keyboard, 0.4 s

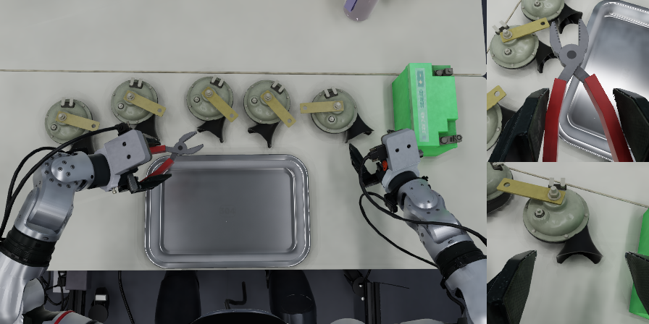R 235 831 188, -28 56 78, 94 1 33, 71. L -129 768 142, 71 65 26, 36 -2 -93, 52. Camera 915, 1 98 18, 100 -1 0

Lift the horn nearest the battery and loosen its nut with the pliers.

R> d1 w1 x1 L> x5
